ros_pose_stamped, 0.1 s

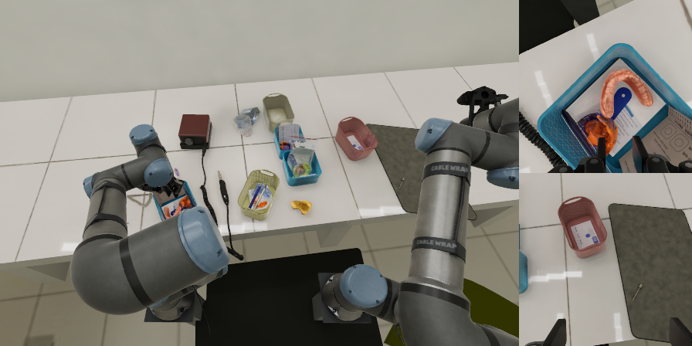R 371 -542 408, 46 0 -89, 0 -100 0, 88. L 344 332 112, -10 -5 -99, 25 97 -8, 27. Camera -159 9 1040, 54 -1 -84, 0 -100 1
right_pose: {position: {x: 0.3706, y: -0.5417, z: 0.4076}, orientation: {x: 0.972, y: -0.001, z: 0.236, w: 0.001}}
right_gripper: {position: 0.0876}
left_pose: {position: {x: 0.3436, y: 0.3320, z: 0.1119}, orientation: {x: -0.126, y: -0.990, z: 0.032, w: 0.047}}
left_gripper: {position: 0.0270}

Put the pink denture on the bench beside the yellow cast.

right_pose: {position: {x: 0.3707, y: -0.5417, z: 0.4078}, orientation: {x: 0.972, y: -0.001, z: 0.236, w: 0.001}}
left_pose: {position: {x: 0.3449, y: 0.3399, z: 0.1095}, orientation: {x: -0.135, y: -0.990, z: 0.024, w: 0.041}}
left_gripper: {position: 0.0278}
